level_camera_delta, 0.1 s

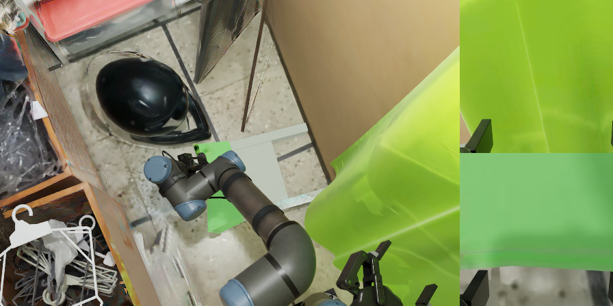R -98 1781 316, 32 95 8, 24 0 -97, 88. L 268 866 27, 61 33 72, 72 15 -67, 88. Camera 1808, 0 98 22, 100 0 0

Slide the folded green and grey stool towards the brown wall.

R503499501500500500500 L500500500
